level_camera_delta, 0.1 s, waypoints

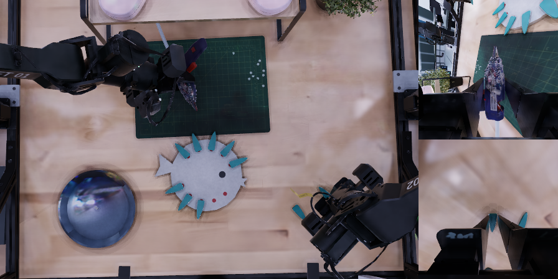R 257 819 -76, 0 100 1, -73 1 -69, 14. L -55 769 162, 75 66 -3, -63 72 -29, 33. Camera 844, 0 100 6, 100 0 0

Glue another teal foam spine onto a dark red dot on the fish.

R500488500498545499494 L500501500500501501467
